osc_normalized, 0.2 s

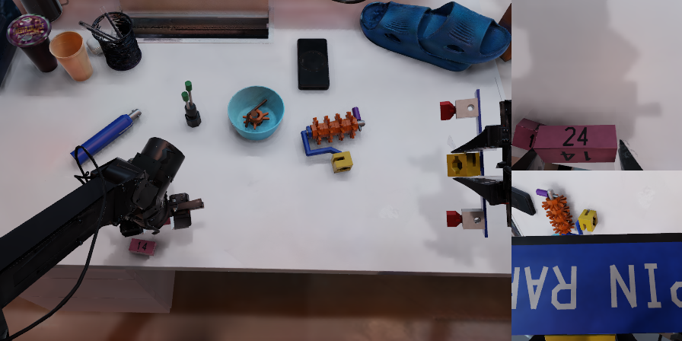R 353 -275 231, 36 53 -77, -87 -10 -48, 34. L 306 206 60, 17 5 -98, 24 -97 -1, 46. Camera 17 -3 843, 46 5 -89, 5 -100 -3

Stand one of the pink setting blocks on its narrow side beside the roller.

[0.000, 0.000, 0.000, 0.000, 0.000, 0.000, 0.47, 0.043, -0.156, 0.002, 0.048, -0.150, 0.013, 0.19]
